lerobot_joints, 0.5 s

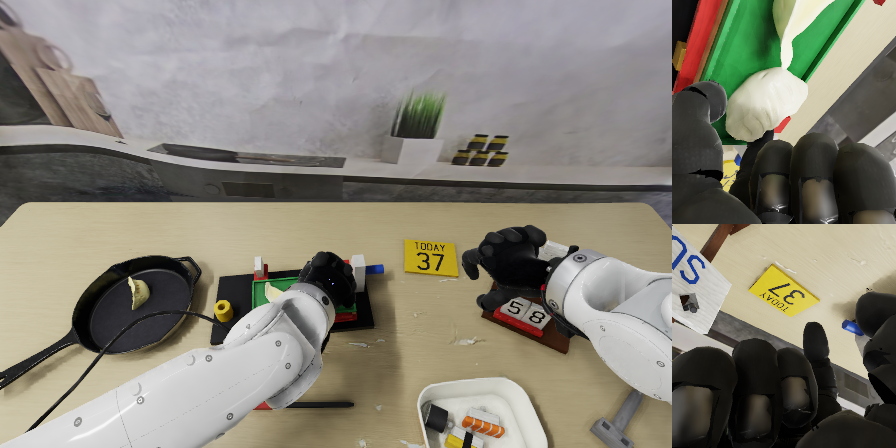R joints -82 -33 63 -109 -50 3 20, 475 -227 152, 0 26 -97, -100 -1 0, 30, tips -42 -143 186, -24 -179 187, -26 -129 97, -21 -133 86, 2 -125 79. L joints 57 -69 -23 -84 87 16 -30, 520 7 59, 22 2 -98, 95 -25 21, 30, tips -37 129 201, -17 164 195, -20 121 110, -9 124 99, -1 121 84. Camera 163 -12 615, 70 1 -72, 0 -100 -1
{"right_j1.pos": -81.9, "right_j2.pos": -33.4, "right_j3.pos": 63.4, "right_j4.pos": -108.9, "right_j5.pos": -49.8, "right_j6.pos": 3.3, "right_j7.pos": 19.9, "right_grip.pos": 32, "right_thumb_x.pos": -41.8, "right_thumb_y.pos": -142.9, "right_thumb_z.pos": 186.4, "right_index_x.pos": -24.2, "right_index_y.pos": -178.8, "right_index_z.pos": 186.5, "right_middle_x.pos": -25.6, "right_middle_y.pos": -129.2, "right_middle_z.pos": 97.4, "right_ring_x.pos": -20.9, "right_ring_y.pos": -133.4, "right_ring_z.pos": 86.3, "right_little_x.pos": 2.0, "right_little_y.pos": -124.8, "right_little_z.pos": 79.2, "left_j1.pos": 56.6, "left_j2.pos": -69.1, "left_j3.pos": -23.4, "left_j4.pos": -83.8, "left_j5.pos": 87.0, "left_j6.pos": 15.5, "left_j7.pos": -29.9, "left_grip.pos": 31, "left_thumb_x.pos": -36.9, "left_thumb_y.pos": 129.3, "left_thumb_z.pos": 200.6, "left_index_x.pos": -16.6, "left_index_y.pos": 163.5, "left_index_z.pos": 195.3, "left_middle_x.pos": -20.3, "left_middle_y.pos": 121.2, "left_middle_z.pos": 109.5, "left_ring_x.pos": -8.7, "left_ring_y.pos": 123.6, "left_ring_z.pos": 98.9, "left_little_x.pos": -0.5, "left_little_y.pos": 121.5, "left_little_z.pos": 84.1}

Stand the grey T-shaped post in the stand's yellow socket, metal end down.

{"right_j1.pos": -79.8, "right_j2.pos": -23.5, "right_j3.pos": 66.2, "right_j4.pos": -119.4, "right_j5.pos": -46.3, "right_j6.pos": 0.6, "right_j7.pos": 32.3, "right_grip.pos": 39, "right_thumb_x.pos": -42.8, "right_thumb_y.pos": -142.1, "right_thumb_z.pos": 186.6, "right_index_x.pos": -24.4, "right_index_y.pos": -179.1, "right_index_z.pos": 186.7, "right_middle_x.pos": -25.6, "right_middle_y.pos": -129.2, "right_middle_z.pos": 97.4, "right_ring_x.pos": -20.9, "right_ring_y.pos": -133.4, "right_ring_z.pos": 86.3, "right_little_x.pos": 2.0, "right_little_y.pos": -124.8, "right_little_z.pos": 79.2, "left_j1.pos": 55.6, "left_j2.pos": -66.7, "left_j3.pos": -25.1, "left_j4.pos": -90.3, "left_j5.pos": 85.8, "left_j6.pos": 14.7, "left_j7.pos": -35.2, "left_grip.pos": 46, "left_thumb_x.pos": -43.0, "left_thumb_y.pos": 123.3, "left_thumb_z.pos": 201.6, "left_index_x.pos": -21.2, "left_index_y.pos": 170.4, "left_index_z.pos": 198.2, "left_middle_x.pos": -20.3, "left_middle_y.pos": 121.2, "left_middle_z.pos": 109.5, "left_ring_x.pos": -8.7, "left_ring_y.pos": 123.5, "left_ring_z.pos": 98.9, "left_little_x.pos": -0.5, "left_little_y.pos": 121.5, "left_little_z.pos": 84.2}
